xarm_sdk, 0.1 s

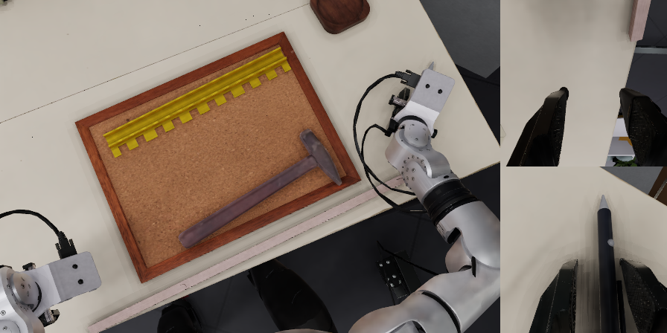R 304 -421 14, 55 -58 -61, -73 -69 -1, 32. L 217 241 116, -2 9 -100, -100 -3 2, 40. Camera 136 -35 850, 19 -8 -98, -39 -92 0
right.set_servo_cartesian([304.0, -420.6, 13.5, -179.5, -52.7, -47.2])
right.set_gripper_position(336)
left.set_servo_cartesian([217.3, 240.5, 115.7, 179.0, 5.1, -88.2])
left.set_gripper_position(417)

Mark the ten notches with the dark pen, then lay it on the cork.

right.set_servo_cartesian([305.6, -430.7, 9.9, -180.8, -52.7, -46.5])
left.set_gripper_position(419)
